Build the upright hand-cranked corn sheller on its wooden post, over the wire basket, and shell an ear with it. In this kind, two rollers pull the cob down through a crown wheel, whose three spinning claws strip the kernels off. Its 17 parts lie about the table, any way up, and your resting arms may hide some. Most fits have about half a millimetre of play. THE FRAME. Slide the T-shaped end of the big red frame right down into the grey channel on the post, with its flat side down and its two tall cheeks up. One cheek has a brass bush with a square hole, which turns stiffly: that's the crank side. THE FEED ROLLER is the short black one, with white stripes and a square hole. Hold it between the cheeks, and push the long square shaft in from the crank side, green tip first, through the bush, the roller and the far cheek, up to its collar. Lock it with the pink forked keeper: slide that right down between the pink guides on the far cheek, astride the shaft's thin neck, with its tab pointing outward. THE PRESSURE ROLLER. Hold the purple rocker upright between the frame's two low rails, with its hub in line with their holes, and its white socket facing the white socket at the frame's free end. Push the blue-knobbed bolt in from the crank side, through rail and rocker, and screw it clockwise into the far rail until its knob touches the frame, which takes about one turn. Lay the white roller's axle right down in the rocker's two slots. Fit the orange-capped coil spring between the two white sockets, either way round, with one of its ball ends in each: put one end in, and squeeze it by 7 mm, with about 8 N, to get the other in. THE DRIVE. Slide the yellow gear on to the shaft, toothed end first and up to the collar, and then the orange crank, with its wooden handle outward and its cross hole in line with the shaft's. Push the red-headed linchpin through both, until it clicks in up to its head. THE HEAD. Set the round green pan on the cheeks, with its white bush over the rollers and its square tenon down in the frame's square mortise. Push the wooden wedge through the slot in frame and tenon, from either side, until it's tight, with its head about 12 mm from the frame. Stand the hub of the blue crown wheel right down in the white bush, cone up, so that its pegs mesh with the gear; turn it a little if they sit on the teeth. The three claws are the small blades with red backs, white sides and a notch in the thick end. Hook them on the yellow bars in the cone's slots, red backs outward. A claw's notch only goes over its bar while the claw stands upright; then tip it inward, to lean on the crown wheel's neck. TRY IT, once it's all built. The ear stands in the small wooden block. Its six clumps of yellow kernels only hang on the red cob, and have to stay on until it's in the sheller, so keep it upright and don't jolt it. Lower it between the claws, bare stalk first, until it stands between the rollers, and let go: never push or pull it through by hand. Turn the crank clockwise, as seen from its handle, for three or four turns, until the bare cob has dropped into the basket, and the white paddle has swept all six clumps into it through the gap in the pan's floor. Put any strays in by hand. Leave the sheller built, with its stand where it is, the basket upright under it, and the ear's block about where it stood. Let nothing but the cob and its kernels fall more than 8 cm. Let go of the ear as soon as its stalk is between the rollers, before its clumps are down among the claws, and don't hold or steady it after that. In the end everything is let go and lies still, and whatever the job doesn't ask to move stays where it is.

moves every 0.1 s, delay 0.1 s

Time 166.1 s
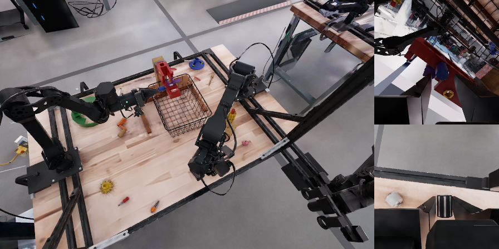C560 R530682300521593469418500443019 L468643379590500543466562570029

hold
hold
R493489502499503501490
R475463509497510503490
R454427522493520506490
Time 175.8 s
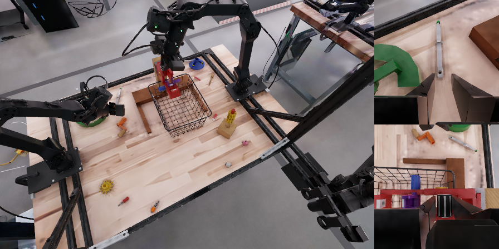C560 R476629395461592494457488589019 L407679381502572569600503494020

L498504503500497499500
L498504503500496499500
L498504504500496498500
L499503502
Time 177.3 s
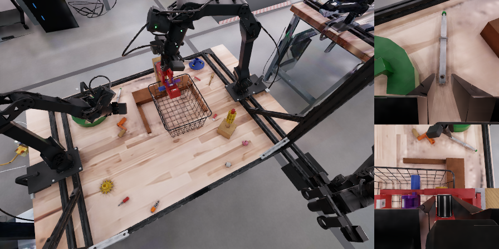C560 R476629395461592494457488589019 L407686385500576565600500501020

L501506504498500500500
L502504504
L502503504
L500504504
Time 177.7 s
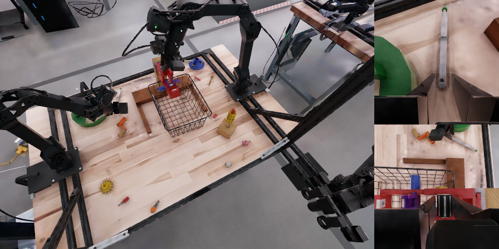C560 R476629395461592494457488589019 L407688386499577564600500501020

L500503503
L500503503
L500502502
hold
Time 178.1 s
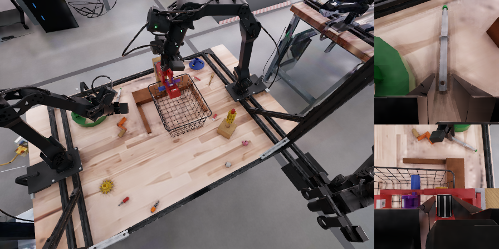C560 R476629395461592494457488589019 L407690387499577564600500501020

hold
hold
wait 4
L500500500500500499480
L500500500500500499480
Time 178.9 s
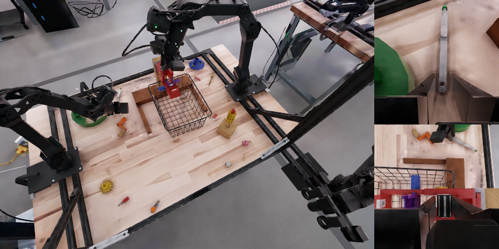C560 R476629395461592494457488589019 L407690388500577564600500501015

L500500500500500500491
L500500500500500500491
L500500500500500500491
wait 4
L499487500
L500474500
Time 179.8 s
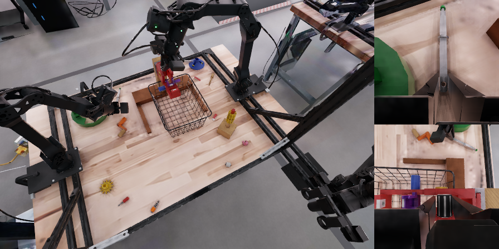C560 R476629395461592494457488589019 L407689388500577564600499501010

L509463503499506500491
L517459505497511501491
L524460505496517502491
L526464504496519502491
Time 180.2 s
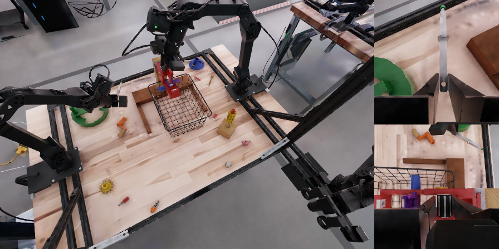C560 R476629395461592494457488589019 L411675389505579561600500491010

L526466501497520502491
L524465500497520502491
L522465497498521501491
L521466495498521501491
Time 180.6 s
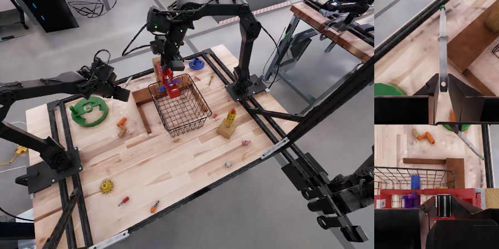C560 R476629395461592494457488589019 L420663390517582555595502468010

L520468492499521500491
L518469491499520500491
L517471490500520500491
L517471489501521499491
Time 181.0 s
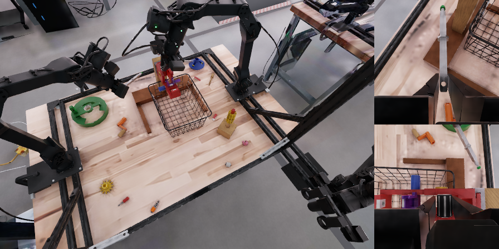C560 R476629395461592494457488589019 L428649387533583545580501440010

L515473487501521499491
L515473486501521498491
L514473485502520498491
L513473485503520498491
